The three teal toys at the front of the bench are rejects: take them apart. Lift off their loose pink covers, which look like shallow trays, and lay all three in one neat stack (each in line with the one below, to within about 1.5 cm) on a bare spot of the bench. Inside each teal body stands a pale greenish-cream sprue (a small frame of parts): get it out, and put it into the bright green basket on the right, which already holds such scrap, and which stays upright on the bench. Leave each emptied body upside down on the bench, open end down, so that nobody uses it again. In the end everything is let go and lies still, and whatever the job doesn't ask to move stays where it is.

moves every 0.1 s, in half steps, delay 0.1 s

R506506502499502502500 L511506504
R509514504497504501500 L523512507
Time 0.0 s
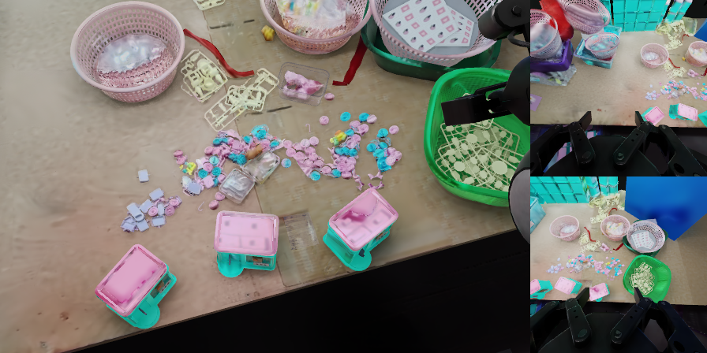C565 R562645343487588545595498531088e590599194 L389642291485587546596501529088e449599152

R519526507492512504500 L546520513
R527534512489520507500 L567526521
R532540516486528510500 L584530527
R533542519482534513500 L593534531
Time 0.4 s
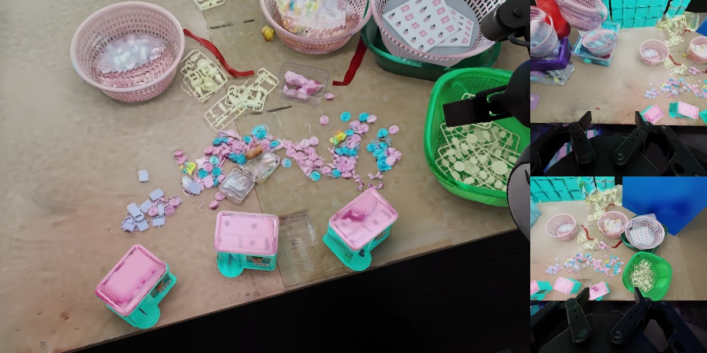C565 R564649343488590543597500526088e589597196 L394645292485588544596502528088e450599152

R533542521482536513500 L596536530
R530540522482538513500 L598536530503498497500
R531538525482538513500 L596536530500498496500
R531534525482540513500 L596534530498498495500
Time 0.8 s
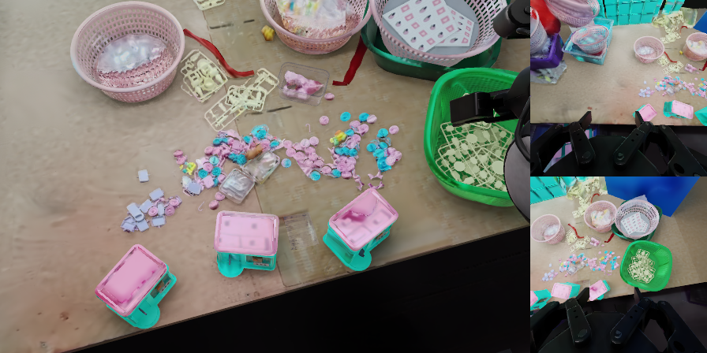C565 R569657344491593536599507509088e585592200 L407651296485589544596503528088e449600151

R531532526483540511500 L595536531496498494500
R530530528483540511500 L595538536494498493500
R530532528482540508500 L597540537492498493500
R530532528482540508500 L599540539490498492500
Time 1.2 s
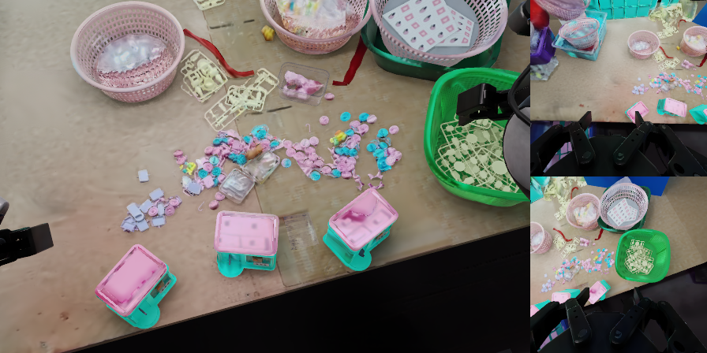C565 R573663345492596529599511489088e581586207 L419657298485590541596503528088e447598153

R530532528483542506500 L600538540491500490500
R527534530483542506500 L602534541491500490500
R527534530483542504500 L604534541491500490500
R527534530483542504500 L606534542488498491500
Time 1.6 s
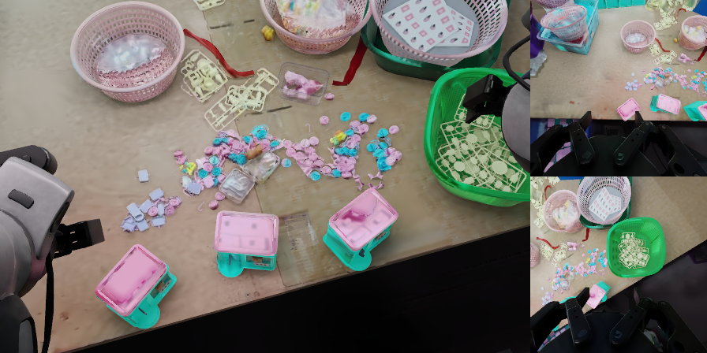C565 R578669347494598521594512469088e578580215 L431663301487592536596503528088e445592158

R529534530484542503500 L608534543488498491500
R529534530484542503500 L608534543488498491500
R529536530485542501500 L608536543489498489500
R529536530485542501500 L609536541489498489500
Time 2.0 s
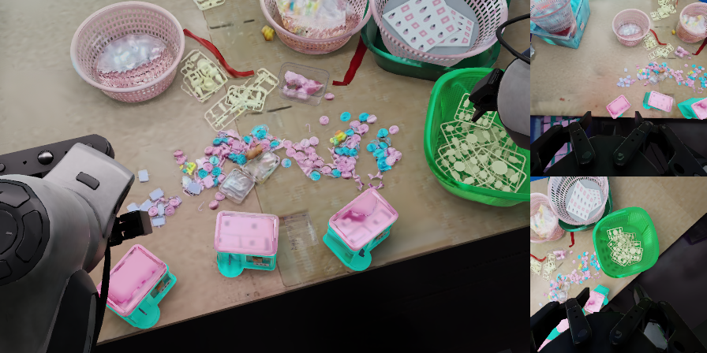C565 R583675349496599513586510450088e575576224 L444669305488594530596503528088e445585167

R529536530483542500500 L610538542488502491500
R529536530484542498500 L611536540488508491500
R529536530485538499500 L610538542487518495500
R530538528486536497500 L609538541486526497500
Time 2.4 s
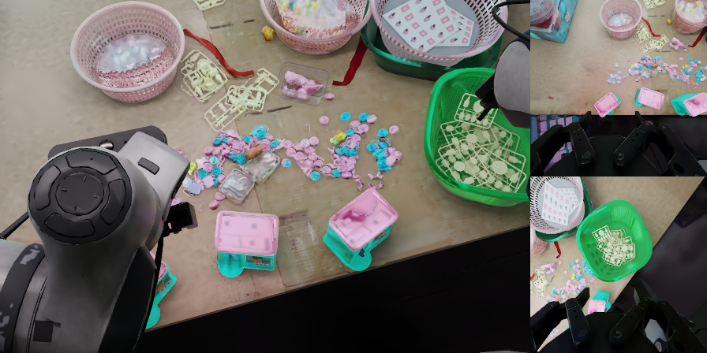C565 R587682350498600505575505434088e574573235 L457675309489596525597504525088e445579178

R529532526490528498500 L609538541485532499500
R525526524493520497500 L606538542485538501500
R518514522497512497500 L603538543485542501500
R513504518499508497500 L603538545485546501500
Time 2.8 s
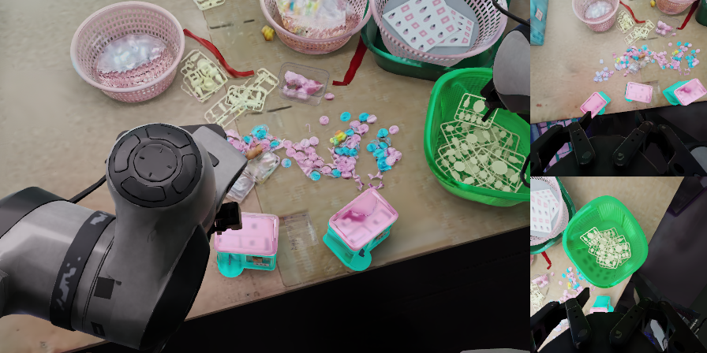C565 R590687352499600500566501425088e574571243 L470681312492598519599506510088e444574191

R509496516501506496500 L601538544485546499500
R508492514 L603538545485546499500
R507492511 L603540545485546499500
R507494511 L603540545486546497500
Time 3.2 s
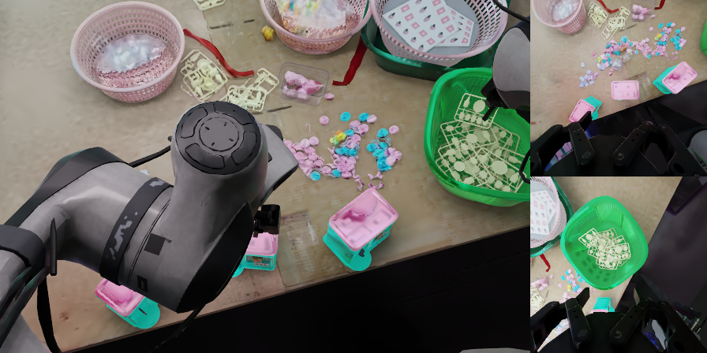C565 R591688353499600499564500423088e574571246 L483686315494599514599508488088e442572207

R505496508 L603540543486546497500
R505498504 L603540543484546496500
R504500501 L603540543484546496500
L604540541484546496500
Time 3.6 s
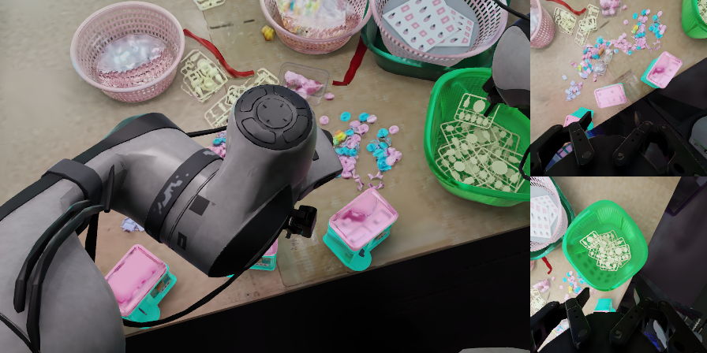C565 R591687354500600500563500423088e573571246 L496692320496600509594507466088e440573224

L604540537484546496500
L603540534484546496500
L601540534486546497500
L601538534487546500500
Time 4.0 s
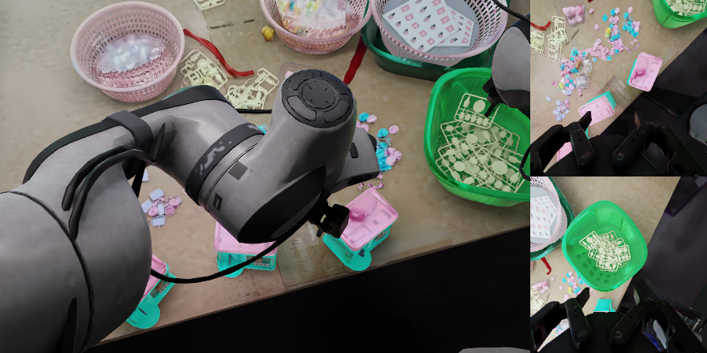C565 R591687354500600500563500423088e573571246 L509699324499600504584503446088e439577241

L598540535491544501500
L595544536493542502500
L589548536495534502500
L578548536497526503500
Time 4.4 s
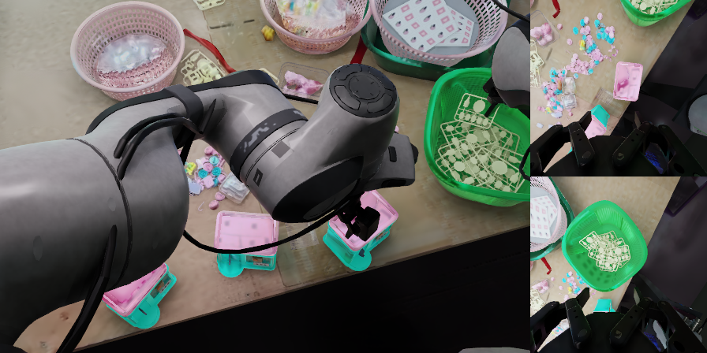C565 R591687354500600500563500423088e573571246 L523704327501600501571500429088e441585255

L561540531497516503500
L549536529499510504500
L539530527499506502500
L533526525
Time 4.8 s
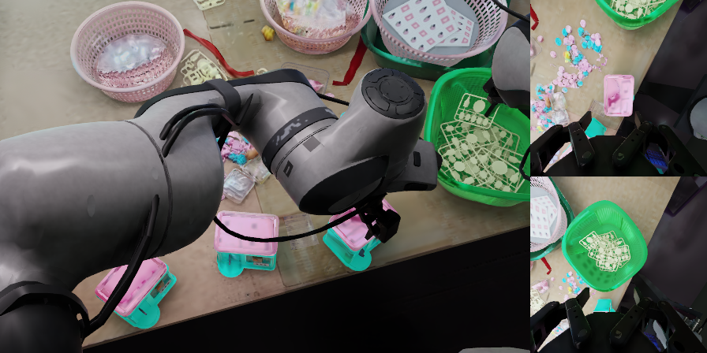C565 R591687354500600500563500423088e573571246 L531711329501600499565499424088e445592264

L528522521
L525516520
L521514519
L519512518
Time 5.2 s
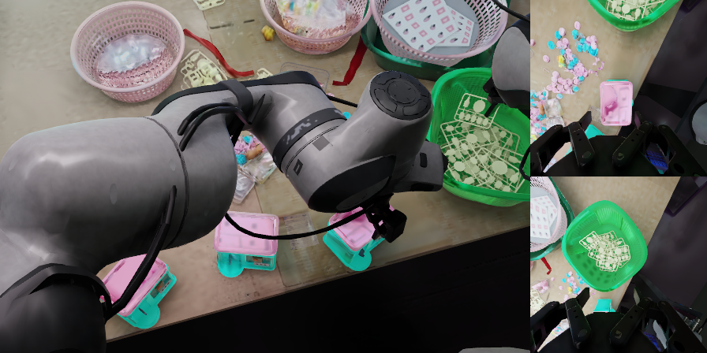C565 R591687354500600500563500423088e573571246 L535715330502600499564498423088e447596267

L517514517
L515514516
L513512516502498505500
L511508515502498505500
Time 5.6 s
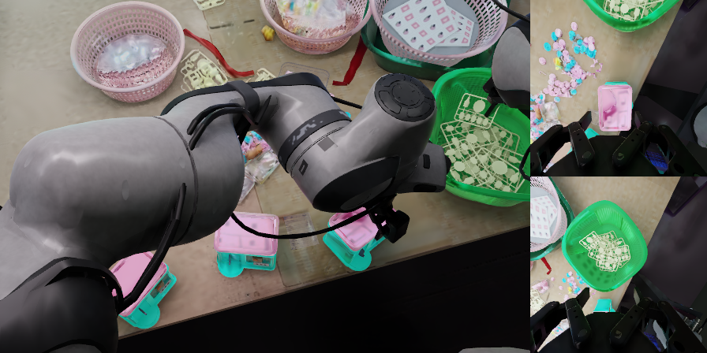C565 R591687354500600500563500423088e573571246 L536717331502600498563497422088e448598268

L510502514502498505500
L508500514502498505500
L506498513504498506500
L504498512504498506500
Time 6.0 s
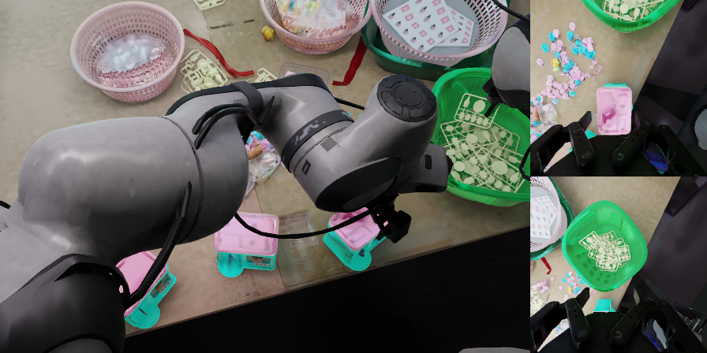C565 R591687354500600500563500423088e573571246 L537718331502600498563498422088e449599269

L504498508
L502498505
hold
hold
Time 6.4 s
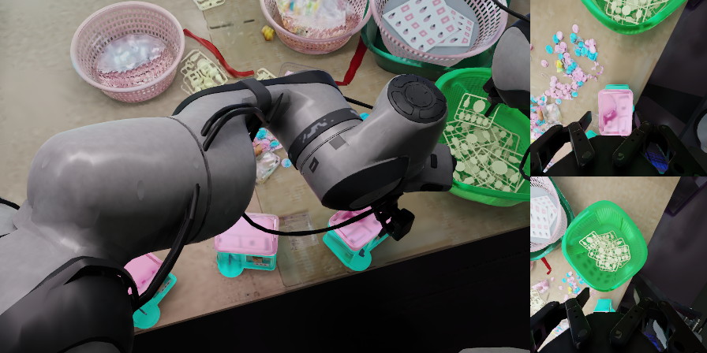C565 R591687354500600500563500423088e573571246 L538718332500600500564500423088e450600269

hold
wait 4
L501506492
L503512486
L503512486
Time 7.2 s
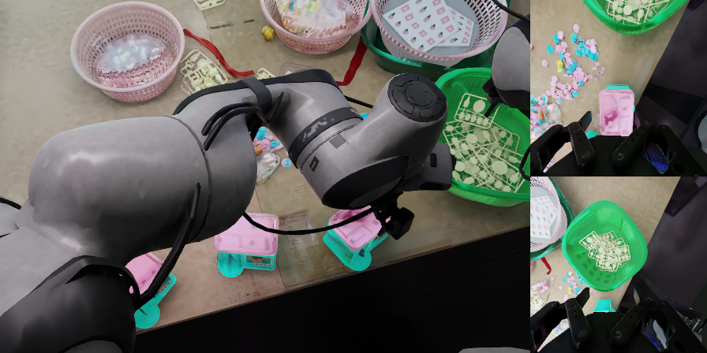C565 R591687354500600500563500423088e573571246 L538718333499600500564500423088e450600269

L503510486
L502506490
L498504493
L498504495
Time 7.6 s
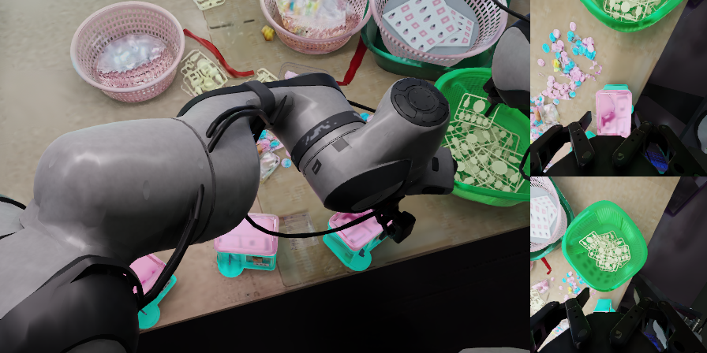C565 R591687354500600500563500423088e573571246 L538719332499600499564500423088e451600270

L498504495
L498504495
L499504497
hold
hold
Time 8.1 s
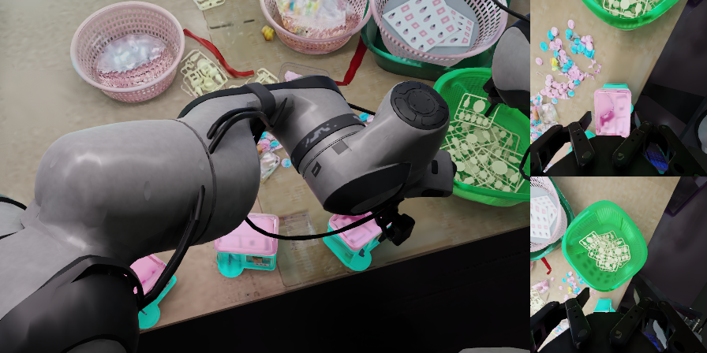C565 R591687354500600500563500423088e573571246 L538720331499600499564500423088e451600270

L499500502
hold
L497500501
hold
